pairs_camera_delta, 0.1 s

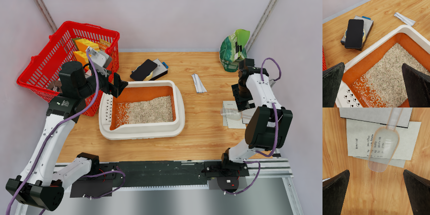R 378 -25 951, 37 37 85, 9 90 -43, 88. L -171 -117 758, 58 -53 61, 80 53 -30, 88. Camera 934, 2 -49 -87

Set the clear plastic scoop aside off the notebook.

R: position x=+7 y=+14 z=+7 rotation rx=-2.6 ry=+1.6 rz=+5.7 | L: position x=+0 y=+0 z=+0
